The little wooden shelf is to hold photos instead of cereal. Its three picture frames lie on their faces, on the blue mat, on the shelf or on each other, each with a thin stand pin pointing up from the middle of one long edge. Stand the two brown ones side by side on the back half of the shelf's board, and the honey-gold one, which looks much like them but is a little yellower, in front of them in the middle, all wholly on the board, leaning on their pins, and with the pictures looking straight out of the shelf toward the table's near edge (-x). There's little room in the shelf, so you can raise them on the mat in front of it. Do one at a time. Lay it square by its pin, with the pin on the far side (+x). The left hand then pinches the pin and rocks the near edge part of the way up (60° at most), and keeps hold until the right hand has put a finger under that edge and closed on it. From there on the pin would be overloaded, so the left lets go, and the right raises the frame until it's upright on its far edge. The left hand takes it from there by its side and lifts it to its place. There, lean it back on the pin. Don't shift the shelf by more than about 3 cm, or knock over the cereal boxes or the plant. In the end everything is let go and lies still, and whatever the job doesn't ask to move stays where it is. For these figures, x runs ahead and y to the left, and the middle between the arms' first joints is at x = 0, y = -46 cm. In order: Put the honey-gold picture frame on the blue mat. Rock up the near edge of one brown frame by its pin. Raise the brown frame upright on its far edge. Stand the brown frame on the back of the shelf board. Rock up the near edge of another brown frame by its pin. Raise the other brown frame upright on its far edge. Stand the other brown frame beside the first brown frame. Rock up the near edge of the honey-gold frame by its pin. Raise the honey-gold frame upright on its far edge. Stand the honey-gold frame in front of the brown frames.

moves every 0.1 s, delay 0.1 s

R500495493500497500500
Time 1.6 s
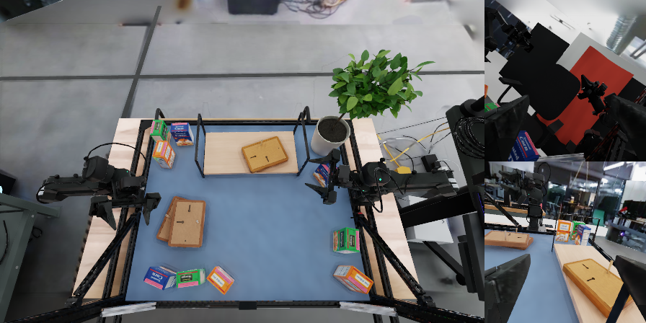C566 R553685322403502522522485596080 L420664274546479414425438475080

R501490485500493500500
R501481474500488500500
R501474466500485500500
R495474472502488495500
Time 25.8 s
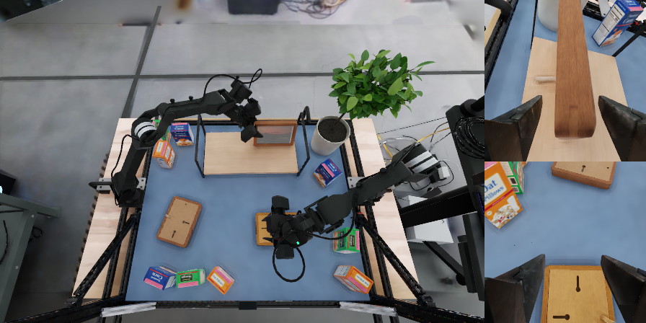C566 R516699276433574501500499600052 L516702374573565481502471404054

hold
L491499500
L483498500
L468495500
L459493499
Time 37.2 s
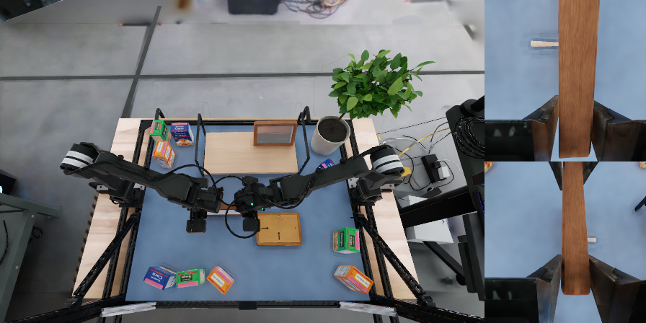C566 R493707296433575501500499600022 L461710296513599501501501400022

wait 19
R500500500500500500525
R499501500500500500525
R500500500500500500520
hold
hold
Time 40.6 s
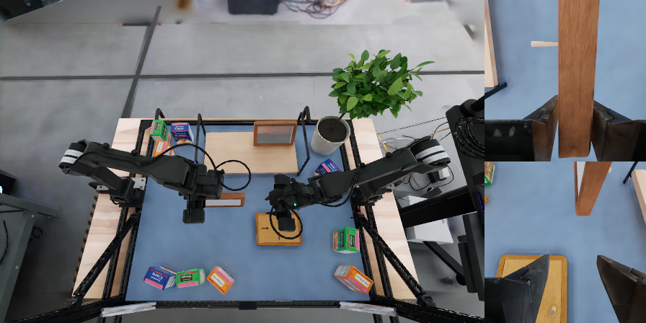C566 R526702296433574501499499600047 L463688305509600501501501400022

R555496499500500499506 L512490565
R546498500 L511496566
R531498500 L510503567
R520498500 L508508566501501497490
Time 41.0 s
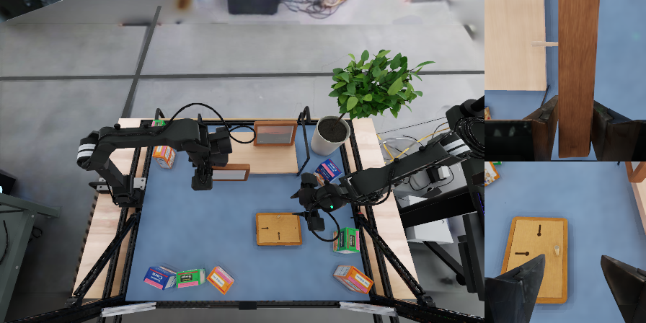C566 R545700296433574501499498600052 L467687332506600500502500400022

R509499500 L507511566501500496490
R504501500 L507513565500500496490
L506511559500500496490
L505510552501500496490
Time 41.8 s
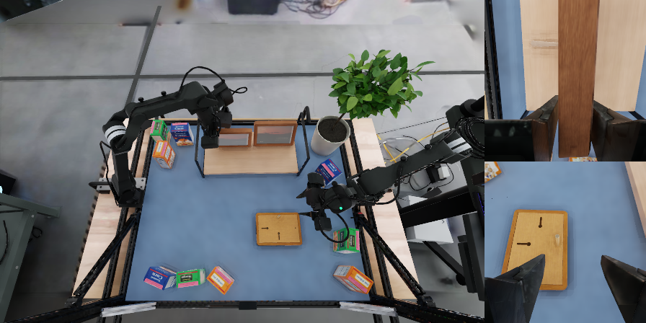C566 R547699296433574501499498600052 L470699369512599499501499400022

L501500509488501498490
L501499510485501499490
L501498509486500500490
L500499508489500500490
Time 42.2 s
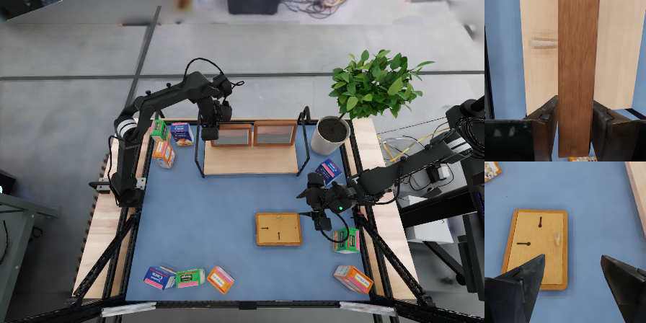C566 R547699296433574501499498600052 L469699373513597480501480402022

L501500504494501500490
hold
hold
hold
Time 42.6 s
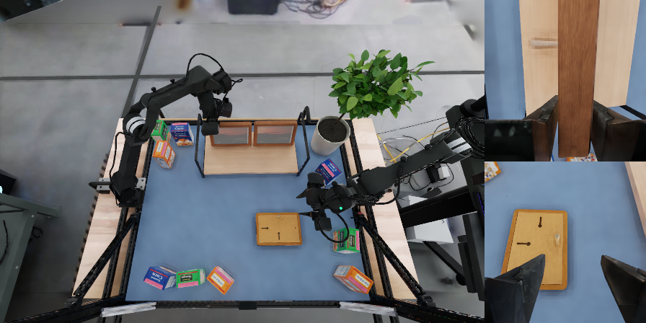C566 R547699296433574501499498600052 L469699374513596475501474403022

hold
L500500500500500500534
L500500501500499500534
L501499500500500499529
L500499500500500500509
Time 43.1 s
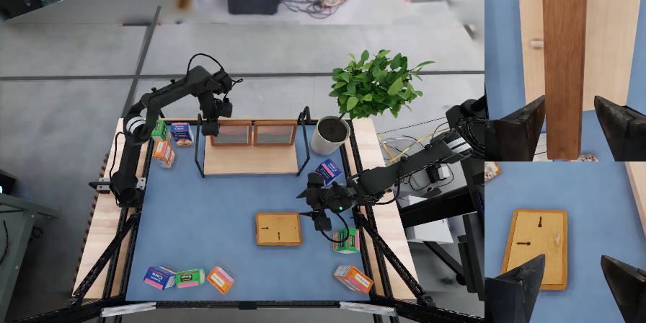C566 R547699296433574501499498600052 L470700374513596475501475403054

hold
hold
hold
L499491502502500497500
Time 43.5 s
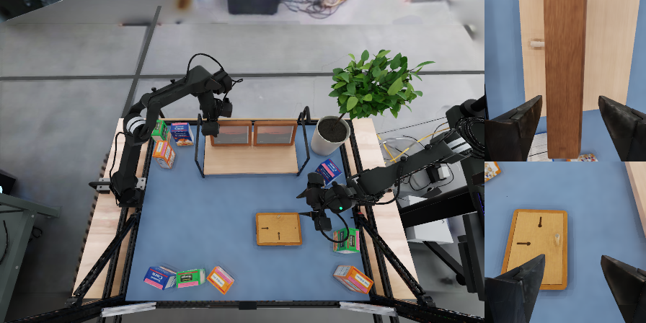C566 R547699296433574501499498600052 L470699374513596475501475403054

L498484505505500495500
L497472508508500492500
L495463509510500490500
L501468498508499491500
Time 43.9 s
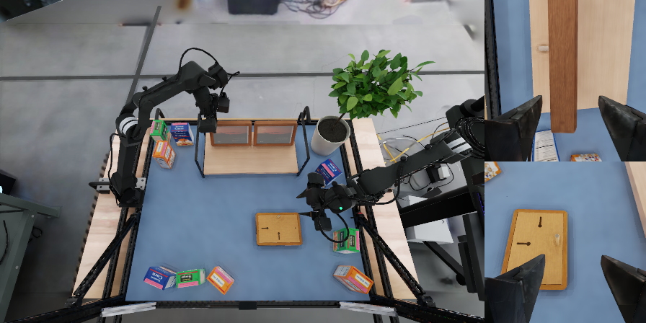C566 R547699296433574501499498600052 L468689376522596484499484401054

L509476486506499492500
L520487468503500493500
L528492456502500493500
L533498447501499493495
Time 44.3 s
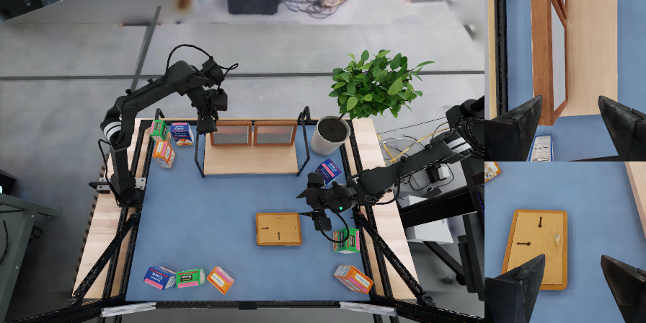C566 R547699296433574501499498600052 L475683366532594490498491400054

L535502444501499492495
L535508445501499492494
L535514447501499492500
R501503494505501499500 L534520448501499493495
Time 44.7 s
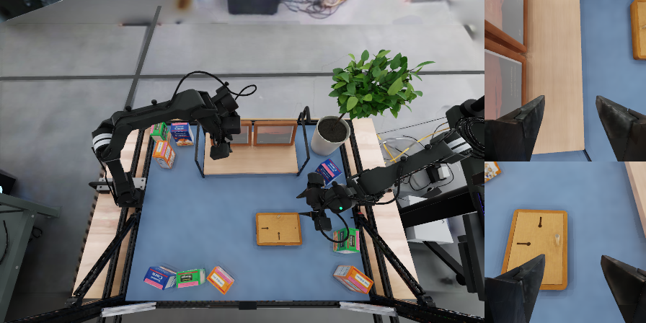C566 R547699296433574501499498600052 L489686343542590493499492400048

R503505488511502497500 L534522449501499493500
R506509474523503494500 L534522449502499493495
R509512465532504492500 L534523449502499493500
R511513461537504492500 L534523449501499493500
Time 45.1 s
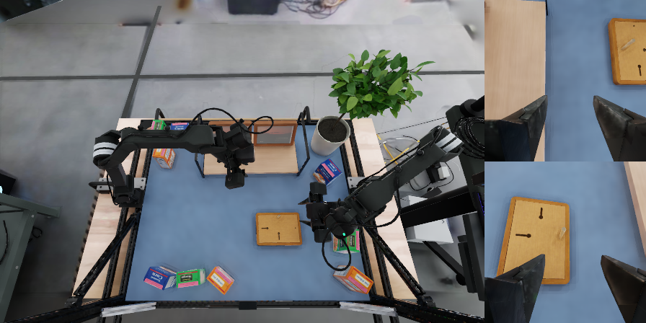C566 R550702287439575525501469595052 L503695322551586496499495400043

R510512461538505492500 L534523448501499493500
R509511466533504492500 L535522449501499493495
R507508472526503494500 L535522449501499493495
R505506482518502496500 L534522454502499493494
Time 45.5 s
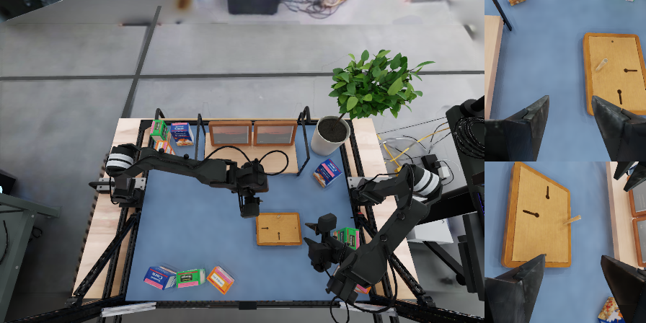C566 R553706274448561560500430571052 L517705302559581497500497400039

R504503488513501497500 L533524460502499494500
R502502494506501498500 L530525476501499496495
R501500498 L527525488
L519518498
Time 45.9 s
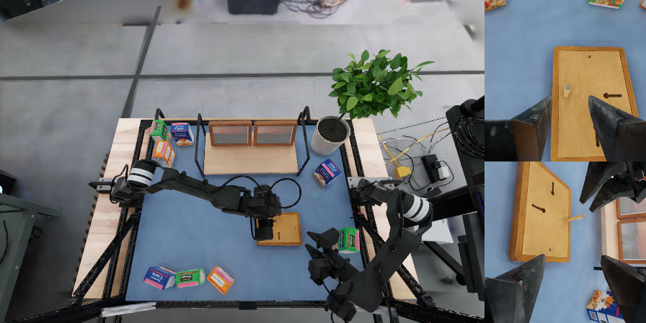C566 R554707271450555567499423563052 L529716291563577500501499400033

L512512499
L506505500
L502501500
hold
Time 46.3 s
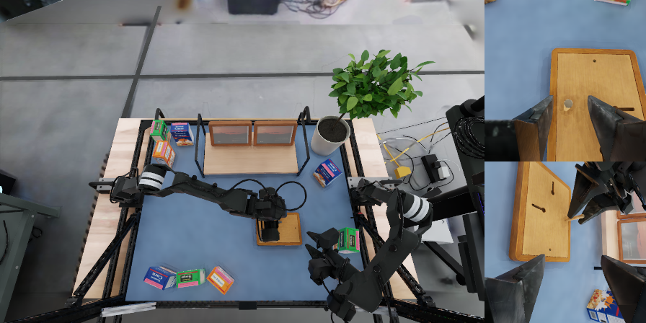C566 R554707271450555567499423563052 L532719290563577500501499400033

hold
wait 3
L500501501500500500483
L501500502500500500483
L501500501500500501473
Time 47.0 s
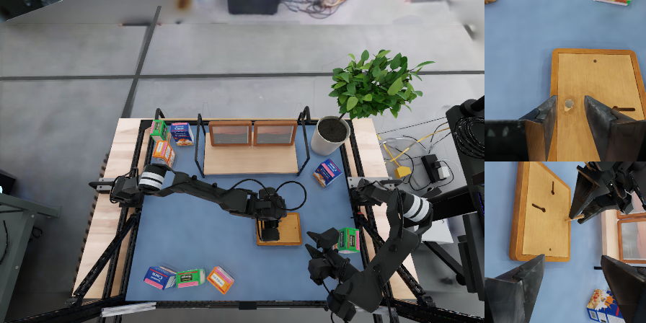C566 R554707271450555567499423563052 L532719291563577500501499400017

L500500500499500500482
L501499500499500500493
L500501501500500500494
L500501499500500500494
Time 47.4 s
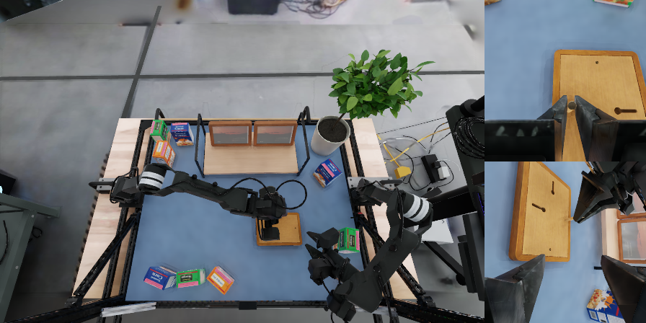C566 R554707271450555567499423563052 L532719291563577500501499400007

L499501501495500500494
L500499504489500500494
L500499507481501500494
L500499510475501501494
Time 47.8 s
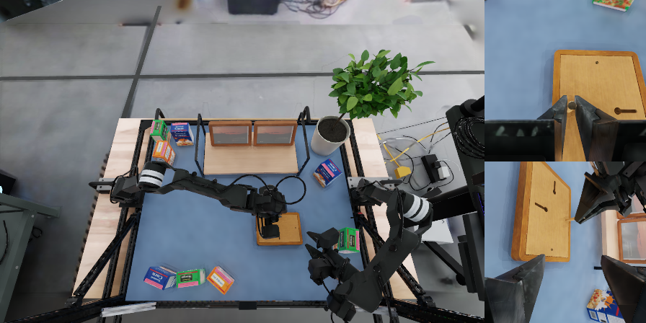C566 R554707271450555567499423563052 L532719293564576490501485401007

L500500511473501501494
L500500511473501500494
R496504505 L500501509474501500494
R492509510 L500501510476500500494
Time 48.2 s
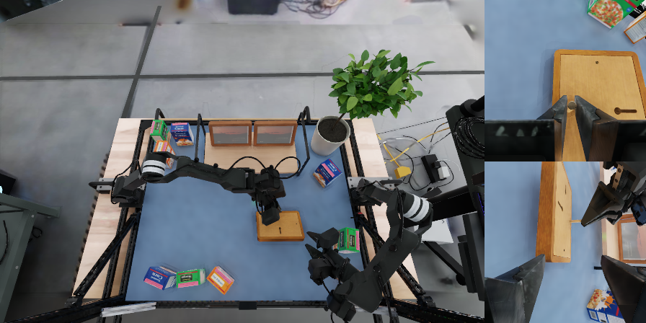C566 R554707271450555567500423563052 L532718297564567462501450414007

R487515517501500500496 L500501507483500500494
R485517519 L499502504489501500494
R488514516500500500494 L500501501495501500494
R492509511
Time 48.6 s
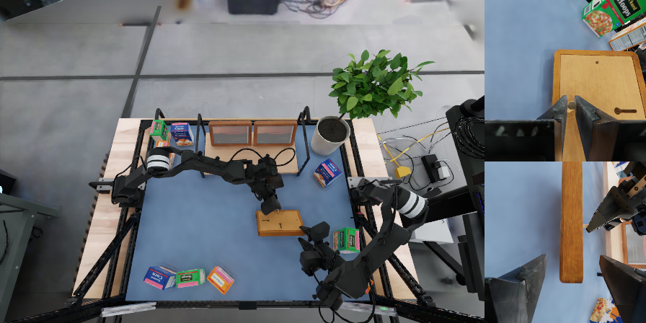C566 R549713278450555567499423563048 L532719300564559450501435424007

R496504505500500501460
R499501501501500500460
R500500500501500500466
R499500500500500500479
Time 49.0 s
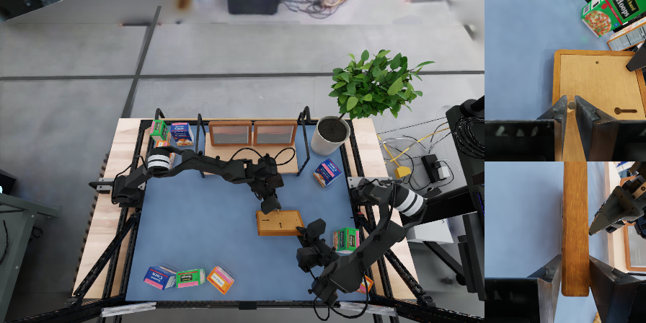C566 R548714279450555567500423563021 L532719299564559450501435424007

R500501501500500500479
R500500500500500500479
R500500501
hold
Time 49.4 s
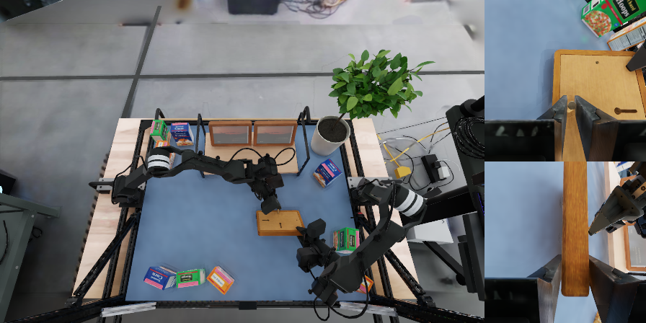C566 R548714279449555567500423564021 L532719299564559450501435424007

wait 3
L500499500500500500526
L499500499499500500526
L500500500500500500520
hold
L500498500
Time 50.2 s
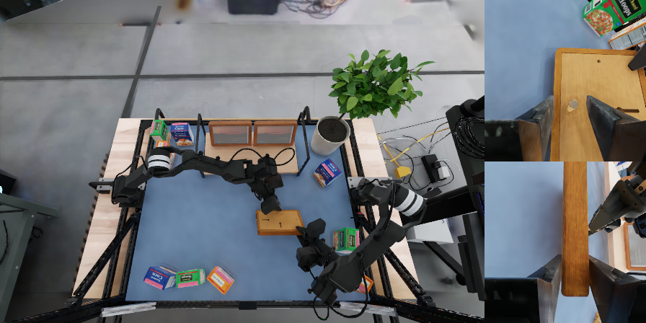C566 R548714279450555567500423563021 L532719300563559450502435424031

hold
hold
L495495504
L490491507
R500497503494500500490 L482483517504501502500
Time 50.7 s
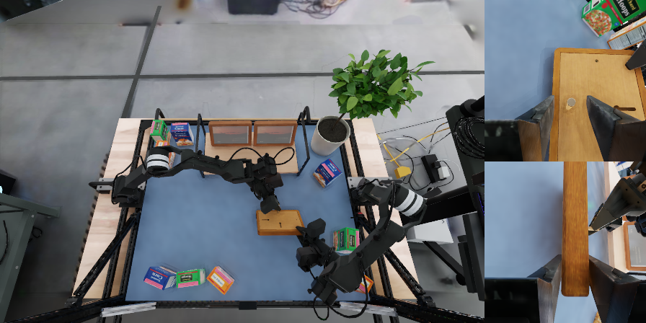C566 R548714279450555567500423563021 L530717301564559450501435424031

R500494507488499500490 L476475525509503503500
R499490513481499500490 L473467529517505505510
R499489517477499500490 L472465530523505506510
R499489519474500500490 L472469515527504505511
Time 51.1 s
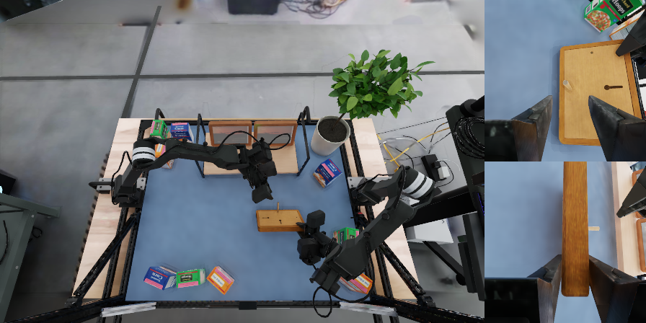C566 R548711283449569552499440580021 L520705311556572460500451413040

R500490520475500500490 L472476502528502504506
R500491521475499500490 L474487482526499501507
R500493523475499500490 L477494470524498499505
R499495522476499501490 L485504469519497498500
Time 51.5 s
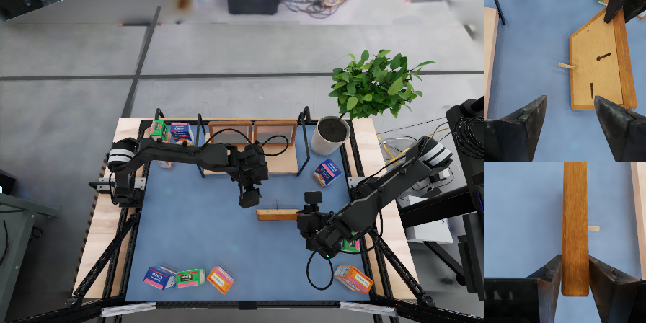C566 R548708291450583524499472596021 L510698306554583488499486401048

R499497522477499501490 L492508473514497498500
R500498516483499501490 L505518484508498498500
R501499511489499500490 L514525492504499499500
R501500505495500500490 L519527499
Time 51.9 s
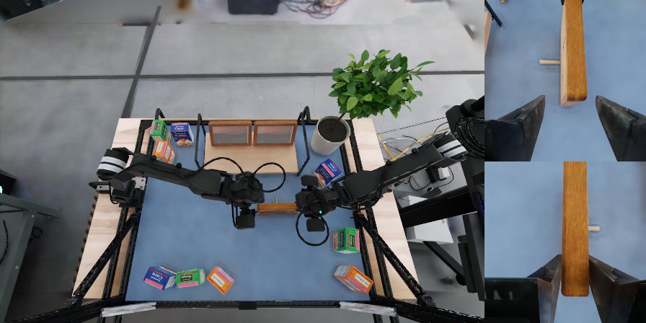C566 R548707298450587502499497600021 L511704298556583500501500400049

R500500502 L519525499
L514518500
L509512500
L504506500500500500460
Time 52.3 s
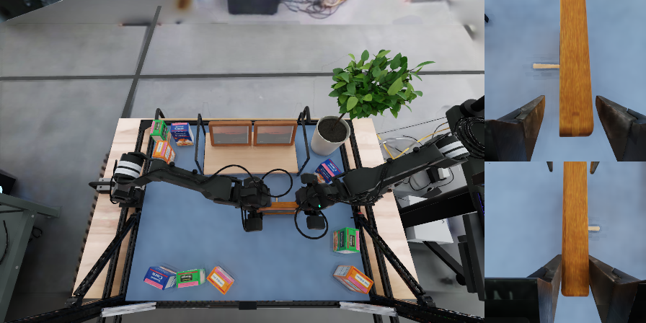C566 R548707298450587501499499600021 L516712298556583501501500400049

L502502500500500500460
L501500500500500500463
L500500500500500500479
L500500500500499500479
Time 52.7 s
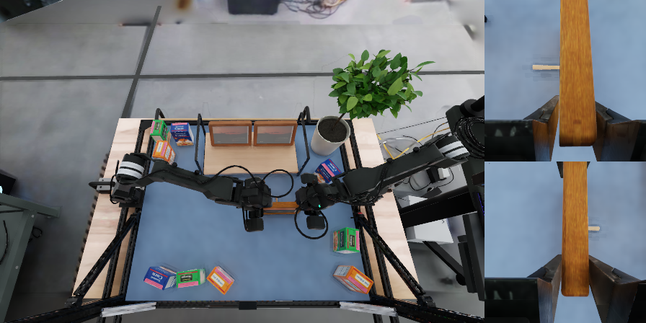C566 R548707298450587501499499600021 L517712298556583501501500400021

L500500500500500500479
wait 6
R500500500500500500525
R500500500500500500525
R500500501500500500521
R500500500500500500505
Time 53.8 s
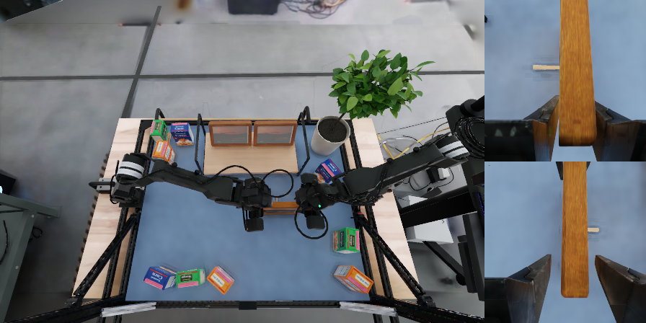C566 R547707298449586501500499600044 L517712298556583501501500400021

hold
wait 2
R507499500 L500492500
R513498500 L500483500
R527496500 L498468502
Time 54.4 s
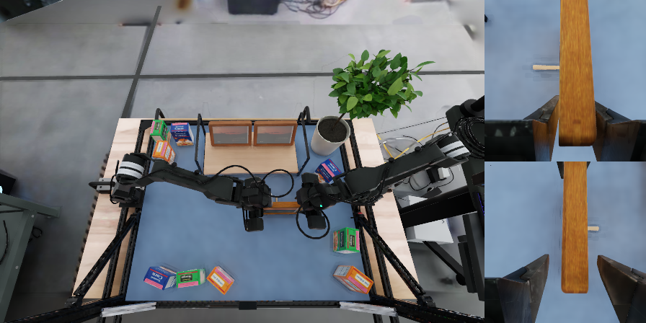C566 R550706298449586501499499600045 L516710298555583501501500400021

R536493499 L496457506
R534489500500500499506 L489465520
R528487500500500499506 L482476532
R518488500500500499506 L474492545
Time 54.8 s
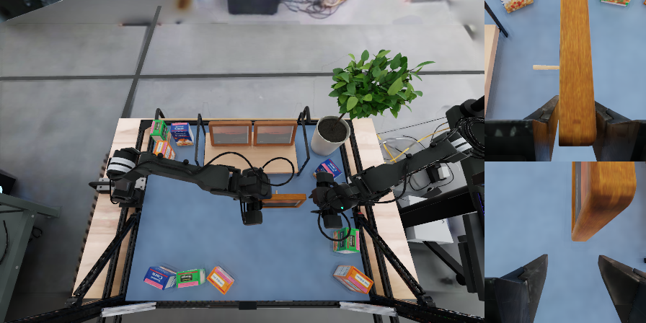C566 R562702298450586501499498600050 L513697305556583501501500400021

R511491500 L470500552
R504495500 L468504556
R501498500 L468504555
L473501548
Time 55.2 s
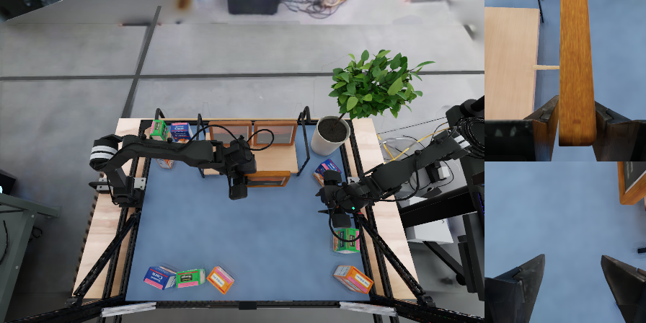C566 R565700298450587501499498600053 L500697327556583501502500400021

L476501542501499500490
L484506529
L489510521
L495510511497501499490
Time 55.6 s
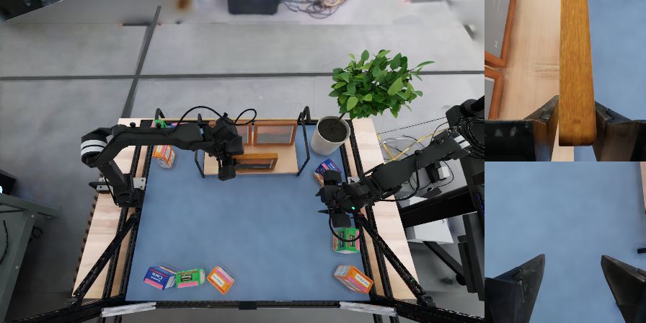C566 R565700298450587501499498600053 L492700340556583502503500400021

L499507507493501499490
L501503507488501500490
L501500509485500500490
L500500508486500500490
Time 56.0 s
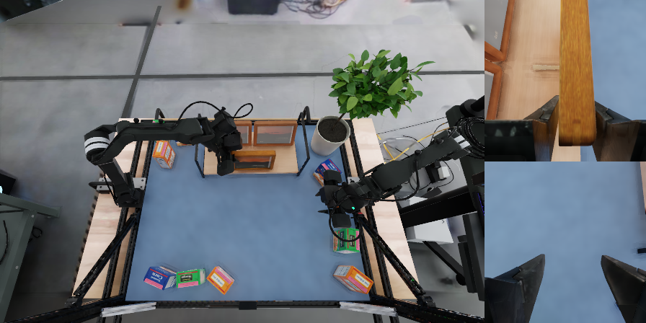C566 R565700298450587501499498600053 L492701344556582489502486401021

L500500507489500500490
L500501503494500500490
hold
hold
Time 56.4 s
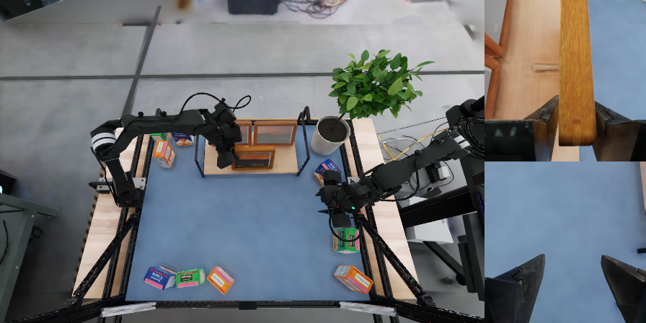C566 R565700298450587501499498600053 L492701346557580481502476403021

hold
L500501499500501500535
L500500500500500500535
L500501500500500500529
L500501500500500500509
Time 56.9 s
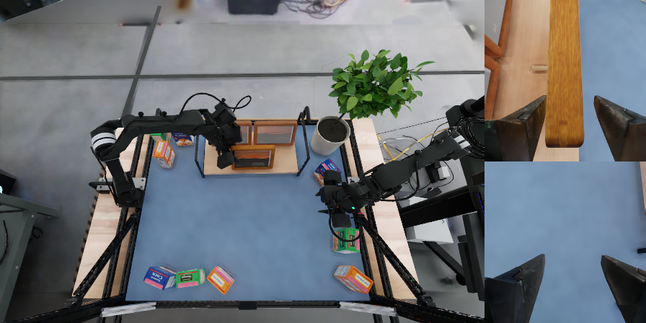C566 R565700298450587501499498600053 L492701345557580481502476403054

hold
hold
hold
L500491503
L500481507
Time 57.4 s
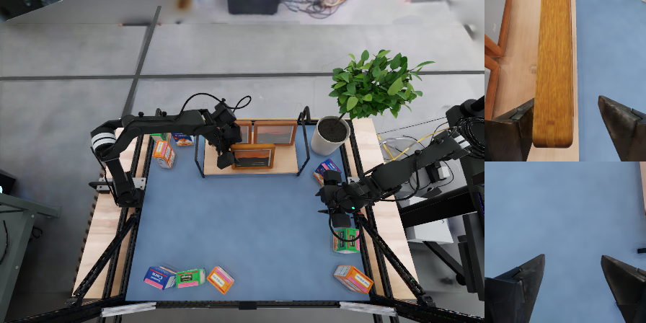C566 R565700298450587501499498600053 L492701346557580481502476403054

L499467511
L499458513
L497460498
L495468483
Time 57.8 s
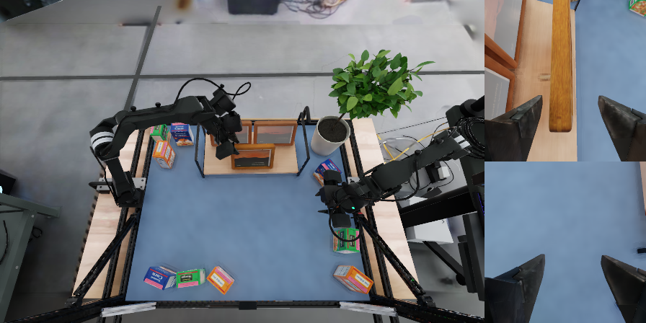C566 R565700298450587501499498600053 L492686349557580482502476403054

L494479471
L494483468
L495496475
L497505484
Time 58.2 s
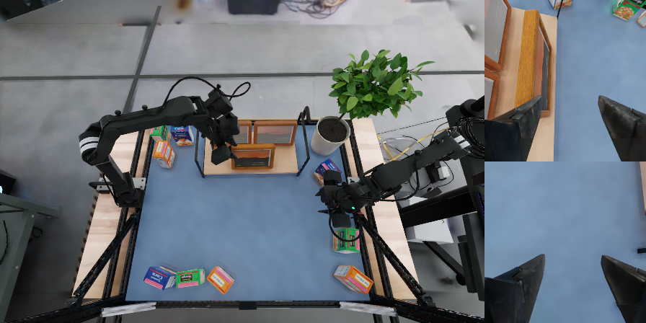C566 R565700298450587501499498600053 L490679337557580481502476403054

L499507494
L499503499
L500500500
hold
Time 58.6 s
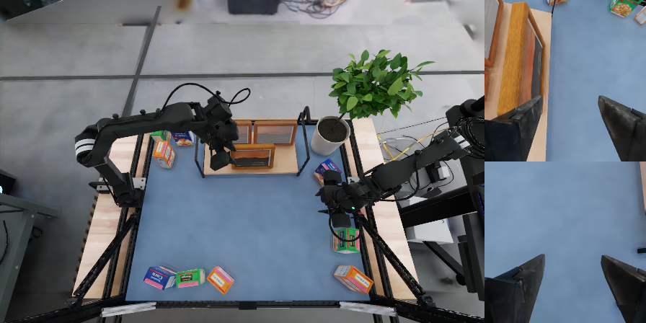C566 R565700298450587501499498600053 L489681336557580481502476403054

hold
hold
hold
hold
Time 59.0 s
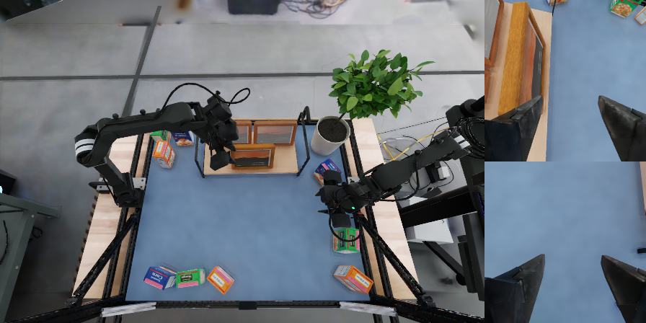C566 R565700298450587501499498600053 L489681336557580481502476403054

hold
hold
hold
hold
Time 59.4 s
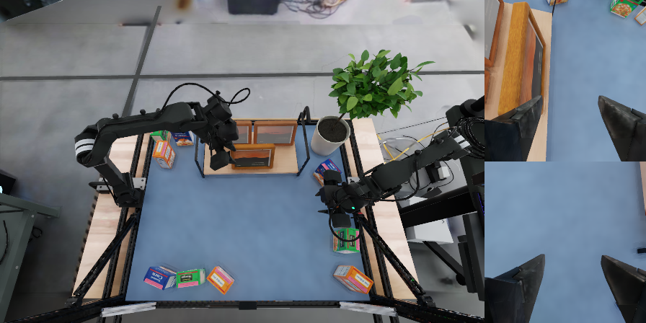C566 R565700298450587501499498600053 L489681336557580481502476403054

hold
hold
hold
hold
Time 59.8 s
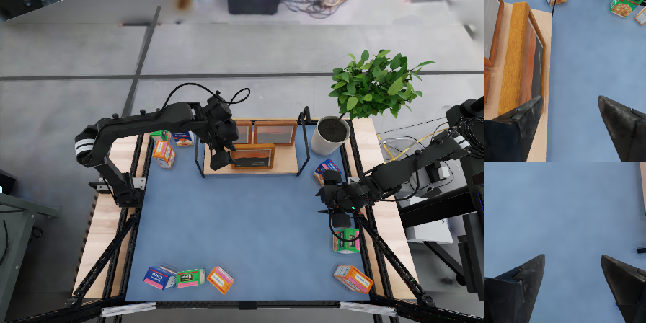C566 R565700298450587501499498600053 L489681336557580481502476403054

done
